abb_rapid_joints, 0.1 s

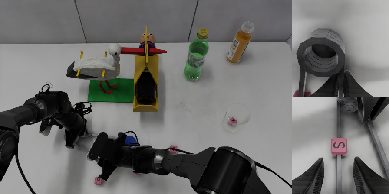R joints 60 124 -63 -42 -6 33, 237 127 33, 26 62 -74, 93 -38 1, 35. L joints -14 112 -59 -15 40 -84, 311 193 17, -3 -17 -98, 99 -13 -1, 6. Camera -1 -13 879, 46 0 -89, 0 -100 0
T_ROB_R: MoveAbsJ [59.8,123.9,-63.4,-41.7,-6.1,33.2], vmax, fine, tool0;
T_ROB_R: g_MoveTo 34.8;
T_ROB_L: MoveAbsJ [-14.4,112.5,-58.7,-15.2,39.9,-84.5], vmax, fine, tool0;
T_ROB_L: g_MoveTo 5.8;

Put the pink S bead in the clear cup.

T_ROB_R: MoveAbsJ [59.9,123.6,-64.0,-40.7,-7.6,32.2], vmax, fine, tool0;
T_ROB_R: g_MoveTo 35.7;
T_ROB_L: g_MoveTo 0.0;
